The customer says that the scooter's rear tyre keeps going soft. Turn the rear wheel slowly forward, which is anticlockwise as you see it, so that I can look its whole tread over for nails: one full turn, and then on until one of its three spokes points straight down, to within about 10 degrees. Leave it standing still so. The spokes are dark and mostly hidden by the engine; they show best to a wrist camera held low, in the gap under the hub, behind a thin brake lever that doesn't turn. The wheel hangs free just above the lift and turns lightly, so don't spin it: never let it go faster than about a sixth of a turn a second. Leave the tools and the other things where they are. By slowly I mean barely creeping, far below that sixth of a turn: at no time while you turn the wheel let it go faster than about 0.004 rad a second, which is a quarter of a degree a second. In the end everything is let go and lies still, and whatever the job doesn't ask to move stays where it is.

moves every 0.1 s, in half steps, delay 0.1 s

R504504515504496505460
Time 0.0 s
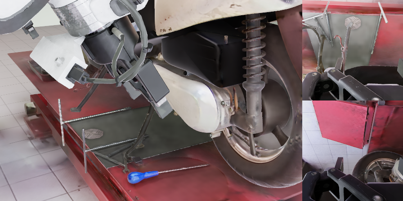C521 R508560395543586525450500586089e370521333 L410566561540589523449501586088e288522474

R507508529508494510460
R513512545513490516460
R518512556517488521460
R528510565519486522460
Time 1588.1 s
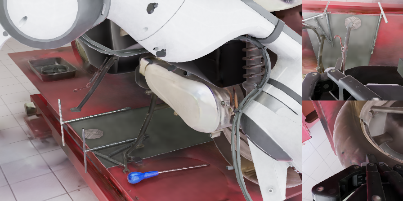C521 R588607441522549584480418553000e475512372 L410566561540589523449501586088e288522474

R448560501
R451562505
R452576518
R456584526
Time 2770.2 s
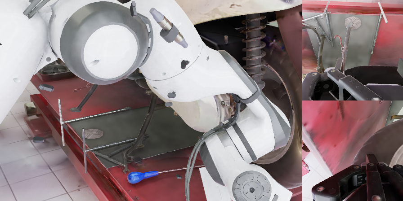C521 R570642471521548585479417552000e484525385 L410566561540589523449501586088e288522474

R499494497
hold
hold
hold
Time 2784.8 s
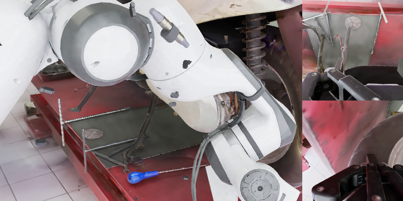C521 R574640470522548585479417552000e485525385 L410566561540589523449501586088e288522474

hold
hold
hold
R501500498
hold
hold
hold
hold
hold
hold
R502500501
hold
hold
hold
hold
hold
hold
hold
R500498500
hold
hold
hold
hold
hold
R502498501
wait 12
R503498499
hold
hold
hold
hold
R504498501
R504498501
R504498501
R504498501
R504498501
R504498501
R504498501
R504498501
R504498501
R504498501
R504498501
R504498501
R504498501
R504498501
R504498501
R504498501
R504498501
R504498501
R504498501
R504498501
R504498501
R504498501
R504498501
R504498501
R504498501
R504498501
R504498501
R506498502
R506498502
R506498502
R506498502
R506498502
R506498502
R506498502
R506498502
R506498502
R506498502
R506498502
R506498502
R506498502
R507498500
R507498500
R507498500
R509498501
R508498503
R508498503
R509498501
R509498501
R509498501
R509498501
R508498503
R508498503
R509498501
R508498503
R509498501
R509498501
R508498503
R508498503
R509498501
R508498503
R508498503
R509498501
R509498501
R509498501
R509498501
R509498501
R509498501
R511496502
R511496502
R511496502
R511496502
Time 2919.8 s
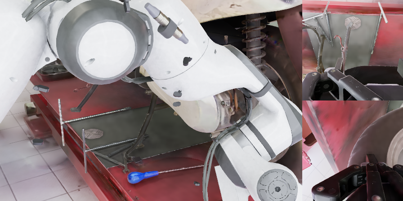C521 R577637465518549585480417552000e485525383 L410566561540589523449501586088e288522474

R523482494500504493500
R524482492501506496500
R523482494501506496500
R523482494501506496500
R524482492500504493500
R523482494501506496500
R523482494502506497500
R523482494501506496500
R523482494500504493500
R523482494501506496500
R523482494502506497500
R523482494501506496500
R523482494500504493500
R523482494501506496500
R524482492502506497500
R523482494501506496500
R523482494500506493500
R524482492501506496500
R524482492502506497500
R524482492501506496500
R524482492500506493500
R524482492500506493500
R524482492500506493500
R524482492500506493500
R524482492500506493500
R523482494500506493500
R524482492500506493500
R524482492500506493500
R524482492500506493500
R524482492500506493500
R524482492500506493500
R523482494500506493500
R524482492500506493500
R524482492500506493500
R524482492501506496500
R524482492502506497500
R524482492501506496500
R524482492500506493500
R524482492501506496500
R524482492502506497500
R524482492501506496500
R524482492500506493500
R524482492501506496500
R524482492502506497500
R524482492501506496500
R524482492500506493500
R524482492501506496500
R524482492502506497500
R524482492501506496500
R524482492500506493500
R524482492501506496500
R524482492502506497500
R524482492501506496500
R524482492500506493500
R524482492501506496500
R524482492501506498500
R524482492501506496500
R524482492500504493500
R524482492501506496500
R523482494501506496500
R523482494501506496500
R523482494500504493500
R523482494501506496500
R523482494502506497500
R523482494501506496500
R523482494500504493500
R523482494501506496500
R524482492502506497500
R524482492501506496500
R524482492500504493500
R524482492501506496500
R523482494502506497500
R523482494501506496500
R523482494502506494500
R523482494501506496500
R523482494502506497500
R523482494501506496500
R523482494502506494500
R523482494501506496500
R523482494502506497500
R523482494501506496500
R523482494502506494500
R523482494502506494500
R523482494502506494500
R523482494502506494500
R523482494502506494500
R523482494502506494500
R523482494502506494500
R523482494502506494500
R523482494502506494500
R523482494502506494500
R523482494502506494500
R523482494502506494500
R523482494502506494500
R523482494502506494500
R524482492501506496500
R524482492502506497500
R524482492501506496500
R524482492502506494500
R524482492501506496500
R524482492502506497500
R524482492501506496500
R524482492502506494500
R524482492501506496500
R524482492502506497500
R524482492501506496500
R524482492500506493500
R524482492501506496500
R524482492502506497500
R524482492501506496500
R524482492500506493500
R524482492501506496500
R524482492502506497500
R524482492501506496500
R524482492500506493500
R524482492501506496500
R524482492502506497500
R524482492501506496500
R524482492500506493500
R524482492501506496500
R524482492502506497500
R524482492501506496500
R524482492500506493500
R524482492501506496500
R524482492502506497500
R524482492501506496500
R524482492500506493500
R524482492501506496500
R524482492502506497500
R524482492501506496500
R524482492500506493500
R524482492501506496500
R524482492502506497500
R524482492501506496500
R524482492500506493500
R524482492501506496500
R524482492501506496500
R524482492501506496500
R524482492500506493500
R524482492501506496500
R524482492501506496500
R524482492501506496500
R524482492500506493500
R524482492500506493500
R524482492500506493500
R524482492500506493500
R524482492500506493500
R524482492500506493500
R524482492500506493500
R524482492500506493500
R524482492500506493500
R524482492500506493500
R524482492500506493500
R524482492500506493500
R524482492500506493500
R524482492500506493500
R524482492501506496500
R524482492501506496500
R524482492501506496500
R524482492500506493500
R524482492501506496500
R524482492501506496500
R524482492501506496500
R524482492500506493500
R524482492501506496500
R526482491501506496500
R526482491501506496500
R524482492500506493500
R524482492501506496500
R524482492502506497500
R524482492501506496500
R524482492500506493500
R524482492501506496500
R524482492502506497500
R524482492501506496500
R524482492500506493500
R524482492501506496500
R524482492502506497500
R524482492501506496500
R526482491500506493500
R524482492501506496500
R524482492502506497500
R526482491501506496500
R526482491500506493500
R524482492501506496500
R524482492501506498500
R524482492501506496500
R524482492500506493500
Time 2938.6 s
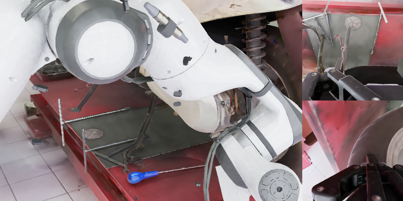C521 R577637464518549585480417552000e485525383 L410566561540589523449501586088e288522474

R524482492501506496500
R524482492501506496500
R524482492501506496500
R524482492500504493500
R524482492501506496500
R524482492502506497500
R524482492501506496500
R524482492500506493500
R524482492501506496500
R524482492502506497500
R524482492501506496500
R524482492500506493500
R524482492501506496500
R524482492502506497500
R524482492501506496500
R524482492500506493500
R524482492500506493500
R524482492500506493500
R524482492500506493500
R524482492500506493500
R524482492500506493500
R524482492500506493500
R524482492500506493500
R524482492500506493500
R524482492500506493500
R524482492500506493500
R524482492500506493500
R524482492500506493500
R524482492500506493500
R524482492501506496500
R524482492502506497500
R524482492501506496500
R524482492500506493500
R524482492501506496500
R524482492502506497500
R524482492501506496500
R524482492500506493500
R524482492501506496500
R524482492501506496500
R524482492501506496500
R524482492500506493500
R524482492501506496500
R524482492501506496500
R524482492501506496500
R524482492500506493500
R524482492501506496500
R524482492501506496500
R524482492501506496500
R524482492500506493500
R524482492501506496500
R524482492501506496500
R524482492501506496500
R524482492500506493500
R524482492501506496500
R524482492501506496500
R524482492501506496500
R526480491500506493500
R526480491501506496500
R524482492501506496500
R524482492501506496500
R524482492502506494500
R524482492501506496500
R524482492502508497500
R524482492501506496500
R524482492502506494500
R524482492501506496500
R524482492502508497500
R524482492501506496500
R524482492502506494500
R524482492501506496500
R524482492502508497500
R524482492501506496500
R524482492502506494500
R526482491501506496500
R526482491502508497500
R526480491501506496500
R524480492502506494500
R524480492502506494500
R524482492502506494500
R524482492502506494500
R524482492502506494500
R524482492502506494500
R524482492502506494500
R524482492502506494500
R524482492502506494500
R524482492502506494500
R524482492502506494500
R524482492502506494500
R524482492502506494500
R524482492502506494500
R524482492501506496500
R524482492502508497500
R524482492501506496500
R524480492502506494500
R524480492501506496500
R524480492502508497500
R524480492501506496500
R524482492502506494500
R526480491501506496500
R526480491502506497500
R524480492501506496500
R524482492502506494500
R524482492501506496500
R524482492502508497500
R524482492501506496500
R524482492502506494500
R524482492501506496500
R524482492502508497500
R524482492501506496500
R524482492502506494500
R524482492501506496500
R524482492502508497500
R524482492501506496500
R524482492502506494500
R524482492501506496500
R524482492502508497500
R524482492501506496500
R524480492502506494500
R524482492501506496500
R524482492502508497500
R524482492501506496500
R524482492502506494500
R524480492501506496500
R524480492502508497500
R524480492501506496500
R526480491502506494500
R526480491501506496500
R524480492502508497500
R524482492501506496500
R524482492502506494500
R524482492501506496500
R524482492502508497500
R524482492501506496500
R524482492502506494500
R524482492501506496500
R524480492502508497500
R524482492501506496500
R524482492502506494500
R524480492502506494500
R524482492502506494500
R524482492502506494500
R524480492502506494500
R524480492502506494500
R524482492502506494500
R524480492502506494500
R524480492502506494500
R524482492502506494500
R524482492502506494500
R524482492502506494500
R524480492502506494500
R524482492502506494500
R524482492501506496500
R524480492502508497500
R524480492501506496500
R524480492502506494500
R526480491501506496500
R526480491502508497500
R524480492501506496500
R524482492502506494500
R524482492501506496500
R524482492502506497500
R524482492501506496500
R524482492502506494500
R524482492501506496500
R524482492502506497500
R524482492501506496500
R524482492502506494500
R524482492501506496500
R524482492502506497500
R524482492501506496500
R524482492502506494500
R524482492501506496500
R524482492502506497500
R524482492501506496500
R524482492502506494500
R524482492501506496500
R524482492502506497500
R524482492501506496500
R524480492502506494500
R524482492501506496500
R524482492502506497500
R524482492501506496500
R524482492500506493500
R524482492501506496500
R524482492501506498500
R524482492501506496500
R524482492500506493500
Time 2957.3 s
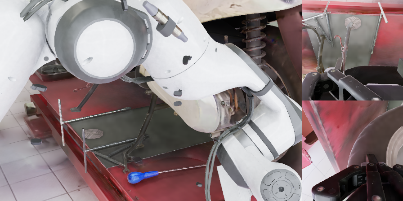C521 R578636463518549585480417552000e485524383 L410566561540589523449501586088e288522474

R524482492501506496500
R524482492502506497500
R524482492501506496500
R524482492500506493500
R524482492501506496500
R524482492501506496500
R524482492501506496500
R524482492500506493500
R524482492501506496500
R524482492502506497500
R524482492501506496500
R524482492500506493500
R524482492500506493500
R524482492500506493500
R524482492500506493500
R524482492500506493500
R524482492500506493500
R524482492500506493500
R524482492500506493500
R524482492500506493500
R524482492500506493500
R524482492500506493500
R524482492500506493500
R524482492500506493500
R524482492500506493500
R524482492501506496500
R524482492501506496500
R524482492501506496500
R524482492500506493500
R524482492501506496500
R524482492501506496500
R524482492501506496500
R524482492500506493500
R524482492501506496500
R524482492502506497500
R524482492501506496500
R524482492500506493500
R524482492501506496500
R524482492501506496500
R524482492501506496500
R524482492500506493500
R524482492501506496500
R524482492501506496500
R524482492501506496500
R524482492500506493500
R524482492501506496500
R524480492501506496500
R524482492501506496500
R524482492500506493500
R524482492501506496500
R524482492502506497500
R524482492501506496500
R524482492500506493500
R524482492501506496500
R524482492502506497500
R524482492501506496500
R524480492500506493500
R524482492501506496500
R524482492502506497500
R524482492501506496500
R524482492500506493500
R524482492501506496500
R524482492501506496500
R524482492501506496500
R524482492500506493500
R524482492501506496500
R524482492502506497500
R524480492501506496500
R524480492500506493500
R524482492501506496500
R524482492502508497500
R524482492501506496500
R524482492500506493500
R524482492500506493500
R524482492500506493500
R524482492500506493500
R524482492500506493500
R524482492500506493500
R524482492500506493500
R524482492500506493500
R524482492500506493500
R524482492500506493500
R524482492500506493500
R524482492500506493500
R524482492500506493500
R524482492500506493500
R524482492501506496500
R524482492502508497500
R524482492501506496500
R524480492500506493500
R524482492501506496500
R524482492502506497500
R524482492501506496500
R524482492500506493500
R524482492501506496500
R524482492502508497500
R524480492501506496500
R524480492500506493500
R524482492501506496500
R524482492502508497500
R524482492501506496500
R524480492500506493500
R524480492501506496500
R526480491502508497500
R524480492501506496500
R524480492500506493500
R524482492501506496500
R524482492502506497500
R524482492501506496500
R524482492500506493500
R524482492501506496500
R524482492502506497500
R524482492501506496500
R524482492500506493500
R524482492501506496500
R524482492501508498500
R524482492501506496500
R524482492500506493500
R524482492501506496500
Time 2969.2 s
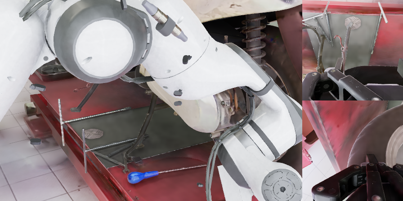C521 R578636463518549585480417552000e485524382 L410566561540589523449501586088e288522474

R524482492501506496500
R524482492501506496500
R524482492500504493500
R524482492501506496500
R524482492501506496500
R524482492501506496500
R524482492500506493500
R524482492501506496500
R524482492501506496500
R524482492501506496500
R524482492500506493500
R524482492501506496500
R524482492501506496500
R524482492501506496500
R524482492500506493500
R524482492500506493500
R524482492500506493500
R524482492500506493500
R524482492500506493500
R524482492500506493500
R524482492500506493500
R524482492500506493500
R524482492500506493500
R524482492500506493500
R524482492500506493500
R524482492500506493500
R524482492500506493500
R524482492500506493500
R524482492501506496500
R524482492501506496500
R524482492501506496500
R524482492500506493500
R524482492501506496500
R524482492501506496500
R524482492501506496500
R524482492500506493500
R524482492501506496500
R524482492502506497500
R524480492501506496500
R524480492500506493500
R524482492501506496500
R524482492502506497500
R524482492501506496500
R524482492500506493500
R524482492501506496500
R524482492502506497500
R524482492501506496500
R524482492500506493500
R524482492501506496500
R524482492501506496500
R524482492501506496500
R524482492500506493500
R524482492501506496500
R524482492502506497500
R524482492501506496500
R524482492500506493500
R524482492501506496500
R524482492501506496500
R524482492501506496500
R524482492500506493500
R524482492501506496500
R524482492501508496500
R524482492501506496500
R524482492500506493500
R524482492501506496500
R524482492502508497500
R524482492501506496500
R524482492500506493500
R524480492501506496500
R524480492502508497500
R524480492501506496500
R524480492500506493500
R524482492501506496500
R524482492502506497500
R524480492501506496500
R524480492500506493500
R524482492500506493500
R524482492500506493500
R524482492500506493500
R524482492500506493500
R524482492500506493500
R524482492500506493500
R524482492500506493500
R524482492500506493500
R524482492500506493500
R524482492500506493500
R524482492500506493500
R524482492500506493500
R524482492500506493500
R524482492501506496500
R524482492502508497500
R524482492501506496500
R524482492500506493500
R524482492501506496500
R524482492502508497500
R524482492501506496500
R524482492500506493500
R524482492501506496500
R524480492502508497500
R524480492501506496500
R524480492500506493500
R524480492501506496500
R524480492502508497500
R524480492501506496500
R524480492500506493500
R524482492501506496500
R524482492502508497500
R524482492501506496500
R524480492500506493500
R524480492501506496500
R524480492502508497500
R524482492501506496500
R524482492500506493500
R524482492501506496500
R524480492502508497500
R524480492501506496500
R524480492500506493500
R524480492501506496500
R524482492502508497500
R524482492501506496500
R524480492502506494500
R524480492501506496500
R524482492502508497500
R524480492501506496500
R524480492502506494500
R524480492501506496500
R524480492502508497500
R524482492501506496500
R524482492502506494500
R524482492501506496500
R524480492502506497500
R524480492501506496500
R524480492502506494500
R524482492501506496500
R524482492502508497500
R524482492501506496500
R524482492502506494500
R524482492502506494500
R524482492502506494500
R524482492502506494500
R524482492502506494500
R524482492502506494500
R524482492502506494500
R524482492502506494500
R524482492502506494500
R524482492502506494500
R524482492502506494500
R524482492502506494500
R524482492502506494500
R524482492502506494500
R524482492501506496500
R524482492502508497500
R524482492501506496500
R524480492502506494500
R524480492501506496500
R524480492502508497500
R524482492501506496500
R524482492502506494500
R524482492501506496500
R524480492502508497500
R524480492501506496500
R524480492502506494500
R524480492501506496500
R524480492502506497500
R524480492501506496500
R524482492502506494500
R524482492501506496500
R524482492502508497500
R524482492501506496500
R524482492502506494500
R524482492501506496500
R524482492502508497500
R524482492501506496500
R524482492502506494500
R524482492501506496500
R524482492502508497500
R524482492501506496500
R524482492502506494500
R524482492501506496500
R524480492502508497500
R524480492501506496500
R524480492502506494500
R524480492501506496500
R524482492502508497500
R524480492501506496500
R524480492502506494500
R524480492501506496500
R524480492502508497500
R524482492501506496500
R524482492502506494500
R524480492501506496500
R524480492502508497500
R524480492501506496500
R524480492502506494500
R524482492501506496500
R524482492502506497500
R524480492501506496500
R524480492502506494500
R524482492502506494500
R524482492502506494500
R524482492502506494500
R524482492502506494500
R524482492502506494500
R524482492502506494500
R524482492502506494500
R524482492502506494500
R524482492502506494500
R524482492502506494500
R524482492502506494500
R524482492502506494500
R524482492502506494500
R524482492501506496500
R524482492502508497500
R524482492501506496500
R524482492502506494500
R524482492501506496500
R524482492502508497500
R524480492501506496500
R524480492502506494500
R524480492501506496500
R524482492502508497500
R524482492501506496500
R524482492502506494500
R524482492501506496500
R524480492502508497500
R524480492501506496500
R524480492502506494500
R524480492501506496500
R524482492502508497500
R524480492501506496500
R524480492502506494500
R524480492501506496500
R524480492502508497500
R524480492501506496500
R524480492502506494500
R524480492501506496500
R524480492502508497500
R524482492501506496500
R524482492502506494500
R524482492501506496500
R524480492502506497500
R524480492501506496500
R524480492502506494500
R524482492501506496500
R524482492502508497500
R524482492501506496500
R524482492502506494500
R524482492501506496500
R524482492502508497500
R524482492501506496500
R524482492502506494500
R524482492501506496500
R524482492502508497500
R524482492501506496500
R524480492502506494500
R524480492501506496500
R524480492502508497500
R524480492501506496500
R524482492502506494500
R524480492502506494500
R524482492502506494500
R524482492502506494500
R524482492502506494500
R524482492502506494500
R524482492502506494500
R524482492502506494500
R524482492502506494500
R524482492502506494500
R524482492502506494500
R524482492502506494500
R524482492502506494500
R524482492502506494500
R524482492501506496500
R524482492502508497500
R524482492501506496500
R524480492502506494500
R524480492501506496500
R524480492502508497500
R524480492501506496500
R524480492502506494500
R524480492501506496500
R524480492502506497500
R524480492501506496500
R524482492502506494500
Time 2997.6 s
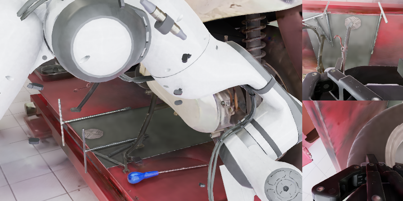C521 R579635461518549585479417552000e484524382 L410566561540589523449501586088e288522474

R524482492501506496500
R524482492502508497500
R524482492501506496500
R524482492502506494500
R524482492501506496500
R524482492502508497500
R524482492501506496500
R524482492502506494500
R524482492501506496500
R524482492502508497500
R524482492501506496500
R524480492502506494500
R524480492501506496500
R524480492502508497500
R524482492501506496500
R524482492502506494500
R524482492501506496500
R524480492502508497500
R524480492501506496500
R524480492502506494500
R524480492501506496500
R524480492502506497500
R524480492501506496500
R524482492502506494500
R524482492501506496500
R524482492502508497500
R524482492501506496500
R524482492502506494500
R524482492501506496500
R524482492502508497500
R524482492501506496500
R524482492502506494500
R524482492501506496500
R524482492502508497500
R524482492501506496500
R524482492502506494500
R524482492502506494500
R524482492502506494500
R524482492502506494500
R524482492502506494500
R524482492502506494500
R524482492502506494500
R524482492502506494500
R524482492502506494500
R524482492502506494500
R524482492502506494500
R524482492502506494500
R524482492502506494500
R524482492502506494500
R524482492501506496500
R524482492502508497500
R524482492501506496500
R524480492502506494500
R524480492501506496500
R524482492502508497500
R524480492501506496500
R524480492502506494500
R524480492501506496500
R524480492502508497500
R524482492501506496500
R524482492502506494500
R524482492501506496500
R524480492502508497500
R524480492501506496500
R524480492502506494500
R524480492501506496500
R524482492502506497500
R524482492501506496500
R524482492502506494500
R524482492501506496500
R524482492502508497500
R524482492501506496500
R524482492502506494500
R524482492501506496500
R524482492502508497500
R524482492501506496500
R524482492502506494500
R524482492501506496500
R524480492502508497500
R524480492501506496500
R524480492502506494500
R524480492501506496500
R524480492502506497500
R524480492501506496500
R524482492502506494500
R524482492501506496500
R524482492502508497500
R524482492501506496500
R524482492502506494500
R524482492501506496500
R524482492502508497500
R524482492501506496500
R524482492502506494500
R524482492501506496500
R524482492502508497500
R524482492501506496500
R524482492502506494500
R524482492502506494500
R524482492502506494500
R524482492502506494500
R524482492502506494500
R524482492502506494500
R524482492502506494500
R524482492502506494500
R524482492502506494500
R524482492502506494500
R524482492502506494500
R524482492502506494500
R524482492502506494500
R524482492502506494500
R524482492501506496500
R524482492502508497500
R524482492501506496500
R524482492502506494500
R524480492501506496500
R524480492502508497500
R524480492501506496500
R524480492502506494500
R524482492501506496500
R524482492502508497500
R524482492501506496500
R524482492502506494500
R524482492501506496500
R524480492502506497500
R524480492501506496500
R524480492502506494500
R524482492501506496500
R524482492502508497500
R524482492501506496500
R524482492502506494500
R524482492501506496500
R524482492502508497500
R524482492501506496500
R524482492502506494500
R524482492501506496500
R524482492502508497500
R524482492501506496500
R524482492502506494500
R524482492501506496500
R524480492502508497500
R524480492501506496500
R524480492502506494500
R524480492501506496500
R524480492502508497500
R524482492501506496500
R524482492502506494500
R524482492501506496500
R524482492502506497500
R524482492501506496500
R524480492502506494500
R524482492501506496500
R524482492502508497500
R524482492501506496500
R524482492502506494500
R524482492501506496500
R524482492502508497500
R524482492501506496500
R524482492502506494500
R524482492502506494500
R524482492502506494500
R524482492502506494500
R524482492502506494500
R524482492502506494500
R524482492502506494500
R524482492502506494500
R524482492502506494500
R524482492502506494500
R524482492502506494500
R524482492502506494500
R524482492502506494500
R524482492502506494500
R524482492501506496500
R524482492502506497500
R524480492501506496500
R524480492502506494500
R524482492501506496500
R524482492502508497500
R524482492501506496500
R524482492502506494500
R524482492501506496500
R524482492502508497500
R524482492501506496500
R524482492502506494500
R524482492501506496500
R524482492502508497500
R524482492501506496500
R524482492502506494500
R524480492501506496500
R524480492502508497500
R524480492501506496500
R524482492502506494500
R524482492501506496500
R524482492502508497500
R524482492501506496500
R524480492502506494500
R524480492501506496500
R524480492502506497500
R524480492501506496500
R524482492502506494500
R523482494501506496500
R523482494502508497500
R523482494501506496500
R523482494502506494500
R523482494501506496500
R524482492502508497500
R523482494501506496500
R523482494502506494500
R524482492501506496500
R524482492502508497500
R524482492501506496500
R524482492502506494500
R524482492501506496500
R524482492502508497500
R524482492501506496500
R524480492502506494500
R524480492501506496500
R524482492502508497500
R524480492501506496500
R524480492502506494500
R524480492502506494500
R524482492502506494500
R524482492502506494500
R524482492502506494500
R524482492502506494500
R524482492502506494500
R524482492502506494500
R524482492502506494500
R524482492502506494500
R524482492502506494500
R524482492502506494500
R524482492502506494500
R524482492502506494500
R524482492501506496500
R524482492502508497500
R524480492501506496500
R524480492502506494500
R524480492501506496500
R524482492502508497500
R524482492501506496500
R524480492502506494500
R524480492501506496500
R524482492502508497500
R524482492501506496500
R524482492502506494500
R524482492501506496500
R524480492502508497500
R524480492501506496500
R524480492502506494500
R524480492501506496500
R524480492502508497500
R524482492501506496500
R523482494502506494500
R524482492501506496500
R524482492502508497500
R524482492501506496500
R524480492502506494500
R524482492501506496500
R524480492502508497500
R524480492501506496500
R524480492502506494500
R524480492501506496500
R524482492502506497500
R524482492501506496500
R523482494502506494500
R523482494501506496500
R523482494502508497500
R523482494501506496500
R523482494502506494500
R523482494501506496500
R524482492502508497500
R524482492501506496500
R523482494502506494500
R524482492501506496500
R524482492502508497500
R524482492501506496500
R524480492502506494500
R524480492501506496500
R524482492502508497500
R524480492501506496500
R524480492502506494500
R524480492502506494500
R523482494502506494500
R523482494502506494500
R523482494502506494500
R523482494502506494500
R523482494502506494500
R523482494502506494500
R523482494502506494500
R523482494502506494500
R523482494502506494500
R523482494502506494500
R523482494502506494500
R523482494502506494500
R524482492501506496500
R524482492502508497500
R524480492501506496500
R524480492502506494500
R524480492501506496500
R524482492502508497500
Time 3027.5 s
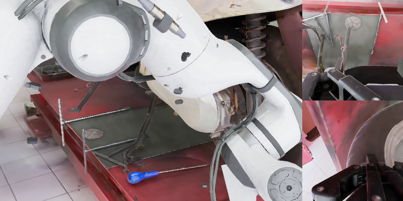C521 R580634460518549585479417552000e484523381 L410566561540589523449501586088e288522474

R523482494501506496500
R523480494502506494500
R523480494501506496500
R524482492502508497500
R524482492501506496500
R523482494502506494500
R524480492501506496500
R524480492502508497500
R524480492501506496500
R524480492502506494500
R523480494501506496500
R523482494502506497500
R523482494501506496500
R523480494502506494500
R523480494501506496500
R524482492502506497500
R524480492501506496500
R523480494502506494500
R523482494501506496500
R523482494502508497500
R523482494501506496500
R523482494502506494500
R523482494501506496500
R523482494502508497500
R523482494501506496500
R523482494502506494500
R523480494501506496500
R523480494502508497500
R523480494501506496500
R523482494502506494500
R524480492501506496500
R524480492502508497500
R524480492501506496500
R523480494502506494500
R523480494501506496500
R523482494502506497500
R523482494501506496500
R523480494502506494500
R523480494501506496500
R524480492502506497500
R524480492501506496500
R523480494502506494500
R523482494502506494500
R523482494502506494500
R523482494502506494500
R523482494502506494500
R523482494502506494500
R523482494502506494500
R523482494502506494500
R523482494502506494500
R523482494502506494500
R523482494502506494500
R523482494502506494500
R523482494502506494500
R523482494502506494500
R523482494501506496500
R523482494502508497500
R523482494501506496500
R523482494502506494500
R523482494501506496500
R523482494502508497500
R523482494501506496500
R523480494502506494500
R523482494501506496500
R523482494502508497500
R523482494501506496500
R523482494502506494500
R523480494501506496500
R523480494502508497500
R523480494501506496500
R523480494502506494500
R524480492501506496500
R524480492502506497500
R524480492501506496500
R523480494502506494500
R523482494501506496500
R523482494502508497500
R523482494501506496500
R523482494502506494500
R523482494501506496500
R523482494502508497500
R523482494501506496500
R523482494502506494500
R523482494501506496500
R523482494502508497500
R523482494501506496500
R523482494502506494500
R523482494501506496500
R523480494502508497500
R523480494501506496500
R523482494502506494500
R523480494501506496500
R523480494502508497500
R523480494501506496500
R523480494502506494500
R524480492501506496500
R524480492502508497500
R524480492501506496500
R523480494502506494500
R523480494501506496500
R523482494502506497500
R523480494501506496500
R523480494502506494500
R523480494502506494500
R523480494502506494500
R523480494502506494500
R523480494502506494500
R523480494502506494500
R523480494502506494500
R523480494502506494500
R523480494502506494500
R523480494502506494500
R523480494502506494500
R523480494502506494500
R523480494502506494500
R523480494502506494500
R523480494501506496500
R523480494502506497500
R523480494501506496500
R523480494502506494500
R523480494501506496500
R523480494502506497500
R523480494501506496500
R523480494502506494500
R523480494501506496500
R523480494502508497500
R523480494501506496500
R523480494502506494500
R523480494501506496500
R523480494502506497500
R523480494501506496500
R523480494502506494500
R523480494501506496500
R523480494502506497500
R523480494501506496500
R523480494502506494500
R523480494501506496500
R523480494502508497500
R523480494501506496500
R524480492502506494500
R523480494501506496500
R523480494502506497500
R524480492501506496500
R524480492502506494500
R523480494501506496500
R523480494502508497500
R523480494501506496500
R523480494502506494500
R523480494501506496500
R523480494502506497500
R523480494501506496500
R523480494502506494500
R523480494501506496500
R523480494502508497500
R523480494501506496500
R523480494502506494500
R523480494501506496500
R523480494502506497500
R523480494501506496500
R523480494502506494500
R523480494501506496500
R523480494502506497500
R523480494501506496500
R523480494502506494500
R523480494502506494500
R523480494502506494500
R523480494502506494500
R523480494502506494500
R523480494502506494500
R523480494502506494500
R523480494502506494500
R523480494502506494500
R523480494502506494500
R523480494502506494500
R523480494502506494500
R523480494502506494500
R523480494502506494500
R523480494501506496500
R523480494502506497500
R523480494501506496500
R523480494502506494500
R523480494501506496500
R523480494502508497500
R523480494501506496500
R523480494502506494500
R523480494501506496500
R523480494502506497500
R523480494501506496500
R523480494502506494500
R523480494501506496500
R523480494502506497500
R523480494501506496500
R523480494502506494500
R523480494501506496500
R523480494502508497500
R523480494501506496500
R523480494502506494500
R523480494501506496500
R523480494502506497500
R523480494501506496500
R523480494502506494500
R523480494501506496500
R523480494502506497500
R523480494501506496500
R523480494502506494500
R523480494501506496500
R523480494502506497500
R523480494501506496500
R523480494502506494500
R523480494501506496500
R523480494502508497500
R523480494501506496500
R523480494502506494500
R523480494501506496500
R523480494502506497500
R523480494501506496500
R523480494502506494500
R523480494501506496500
R523480494502506497500
R523480494501506496500
R523480494502506494500
R523480494501506496500
R523480494502508497500
R523480494501506496500
R523480494502506494500
R523480494502506494500
R523480494502506494500
R523480494502506494500
R523480494502506494500
R523480494502506494500
R523480494502506494500
R523480494502506494500
R523480494502506494500
R523480494502506494500
R523480494502506494500
R523480494502506494500
R523480494502506494500
R523480494502506494500
R523480494501506496500
R523480494502506497500
R523480494501506496500
R523480494502506494500
R523480494501506496500
R523480494502508497500
R523480494501506496500
R523480494502506494500
R523480494501506496500
R523480494502506497500
R523480494501506496500
R523480494502506494500
R523480494501506496500
R523480494502506497500
R523480494501506496500
R523480494502506494500
R523480494501506496500
R523480494502508497500
R523480494501506496500
R523480494502506494500
R523480494501506496500
R523480494502506497500
R523480494501506496500
R523480494502506494500
R523480494501506496500
R523480494502506497500
R523480494501506496500
R523480494502506494500
R523480494501506496500
R523480494502508497500
R523480494501506496500
R523480494502506494500
R523480494501506496500
R523480494502506497500
R523480494501506496500
R523480494502506494500
R523480494501506496500
R523480494502506497500
R523480494501506496500
R523480494502506494500
R523480494501506496500
R523480494502508497500
R523480494501506496500
R523480494502506494500
R523480494501506496500
R523480494502506497500
R523480494501506496500
R523480494502506494500
R523480494502506494500
R523480494502506494500
R523480494502506494500
R523480494502506494500
R523480494502506494500
R523480494502506494500
R523480494502506494500
R523480494502506494500
R523480494502506494500
R523480494502506494500
R523480494502506494500
R523480494502506494500
R523480494502506494500
R523480494501506496500
R523480494502506497500
R523480494501506496500
R523480494502506494500
R523480494501506496500
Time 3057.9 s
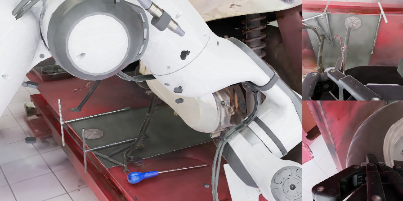C521 R580633459518549585479417552000e484523380 L410566561540589523449501586088e288522474

R523480494502508497500
R523480494501506496500
R523480494502506494500
R523480494501506496500
R523480494502506497500
R523480494501506496500
R523480494502506494500
R523480494501506496500
R523480494502506497500
R523480494501506496500
R523482494502506494500
R523482494501506496500
R523480494502508497500
R523480494501506496500
R523480494502506494500
R523480494501506496500
R523480494502506497500
R523480494501506496500
R523480494502506494500
R523480494501506496500
R523480494502508497500
R523480494501506496500
R523480494502506494500
R523480494501506496500
R523482494502506497500
R523480494501506496500
R523480494502506494500
R523480494501506496500
R523480494502506497500
R523480494501506496500
R523480494502506494500
R523480494501506496500
R523482494502508497500
R523480494501506496500
R523480494502506494500
R523480494501506496500
R523480494502508497500
R523480494501506496500
R523480494502506494500
R523480494501506496500
R523480494502506497500
R523480494501506496500
R523480494502506494500
R523482494502506494500
R523482494502506494500
R523482494502506494500
R523482494502506494500
R523482494502506494500
R523482494502506494500
R523482494502506494500
R523482494502506494500
R523482494502506494500
R523482494502506494500
R523482494502506494500
R523482494502506494500
R523482494502506494500
R523482494501506496500
R523482494502508497500
R523480494501506496500
R523480494502506494500
R523480494501506496500
R523480494502506497500
R523480494501506496500
R523480494502506494500
R523480494501506496500
R523482494502508497500
R523480494501506496500
R523480494502506494500
R523480494501506496500
R523480494502508497500
R523480494501506496500
R523480494502506494500
R523480494501506496500
R523480494502506497500
R523480494501506496500
R523480494502506494500
R523480494501506496500
R523480494502506497500
R523480494501506496500
R523482494502506494500
R523482494501506496500
R523482494502508497500
R523482494501506496500
R523480494502506494500
R523480494501506496500
R523480494502508497500
R523480494501506496500
R523480494502506494500
R523480494501506496500
R523480494502506497500
R523480494501506496500
R523480494502506494500
R523480494501506496500
R523482494502506497500
R523480494501506496500
R523480494502506494500
R523480494501506496500
R523482494502508497500
R523480494501506496500
R523480494502506494500
R523480494501506496500
R523480494502508497500
R523480494501506496500
R523480494502506494500
R523482494502506494500
R523480494502506494500
R523480494502506494500
R523482494502506494500
R523482494502506494500
R523480494502506494500
R523482494502506494500
R523482494502506494500
R523482494502506494500
R523482494502506494500
R523480494502506494500
R523482494502506494500
R523482494502506494500
R523480494501506496500
R523482494502506497500
R523480494501506496500
R523480494502506494500
R523480494501506496500
R523482494502506497500
R523480494501506496500
R523480494502506494500
R523480494501506496500
R523480494502508497500
R523480494501506496500
R523480494502506494500
R523480494501506496500
R523480494502506497500
R523480494501506496500
R523480494502506494500
R523482494501506496500
R523482494502508497500
R523482494501506496500
R523482494502506494500
R523480494501506496500
R523480494502508497500
R523480494501506496500
R523480494502506494500
R523480494501506496500
R523480494502506497500
R523480494501506496500
R523480494502506494500
R523480494501506496500
R523480494502506497500
R523480494501506496500
R523482494502506494500
R523482494501506496500
R523482494502508497500
R523482494501506496500
R523482494502506494500
R523482494501506496500
R523482494502508497500
R523482494501506496500
R523480494502506494500
R523480494501506496500
R523480494502506497500
R523480494501506496500
R523480494502506494500
R523482494501506496500
R523482494502508497500
R523482494501506496500
R523480494502506494500
R523480494502506494500
R523480494502506494500
R523480494502506494500
R523480494502506494500
R523480494502506494500
R523480494502506494500
R523480494502506494500
R523480494502506494500
R523480494502506494500
R523482494502506494500
R523480494502506494500
R523480494502506494500
R523480494502506494500
R523480494501506496500
R523480494502508497500
R523480494501506496500
R523480494502506494500
R523480494501506496500
R523480494502506497500
R523480494501506496500
R523480494502506494500
R523482494501506496500
R523482494502506497500
R523480494501506496500
R523480494502506494500
R523480494501506496500
R523482494502508497500
R523480494501506496500
R523480494502506494500
R523480494501506496500
R523480494502508497500
R523480494501506496500
R523480494502506494500
R523480494501506496500
R523480494502506497500
R523480494501506496500
R523480494502506494500
R523482494501506496500
R523482494502506497500
R523482494501506496500
R523482494502506494500
R523482494501506496500
R523480494502506497500
R523480494501506496500
R523480494502506494500
R523482494501506496500
R523482494502508497500
R523482494501506496500
R523480494502506494500
R523482494501506496500
R523482494502508497500
R523480494501506496500
R523480494502506494500
R523480494501506496500
R523480494502506497500
R523480494501506496500
R523480494502506494500
R523482494501506496500
R523482494502508497500
R523482494501506496500
R523480494502506494500
R523480494502506494500
R523480494502506494500
R523480494502506494500
R523480494502506494500
R523480494502506494500
R523480494502506494500
R523480494502506494500
R523480494502506494500
R523480494502506494500
R523480494502506494500
R523480494502506494500
R523480494502506494500
R523480494502506494500
R523480494501506496500
R523480494502508497500
R523480494501506496500
R523480494502506494500
R523480494502506494500
R523480494502506497500
R523480494502506494500
R523480494502506494500
R523480494501506496500
R523480494502506497500
R523480494501506496500
R523480494502506494500
R523482494501506496500
R523482494502506497500
R523482494501506496500
R523480494502506494500
R523482494501506496500
R523482494502508497500
R523482494501506496500
R523482494502506494500
R523480494501506496500
R523480494502506497500
R523480494501506496500
R523480494502506494500
R523482494501506496500
R523482494502508497500
R523482494501506496500
R523482494502506494500
R523482494501506496500
R523480494502506497500
R523480494501506496500
R523480494502506494500
R523482494501506496500
R523482494502508497500
R523482494501506496500
R523480494502506494500
R523482494501506496500
R523482494502508497500
R523480494501506496500
R523480494502506494500
R523480494501506496500
R523480494502506497500
R523480494501506496500
R523480494502506494500
R523482494501506496500
R523482494502508497500
R523482494501506496500
R523480494502506494500
R523482494502506494500
R523482494502506494500
R523482494502506494500
R523480494502506494500
R523482494502506494500
R523482494502506494500
R523482494502506494500
R523482494502506494500
R523482494502506494500
R523480494502506494500
R523482494502506494500
R523482494502506494500
R523482494502506494500
R523482494501506496500
R523482494502508497500
R523480494501506496500
R523480494502506494500
R523480494502506494500
R523480494502506497500
R523480494501506496500
R523480494502506494500
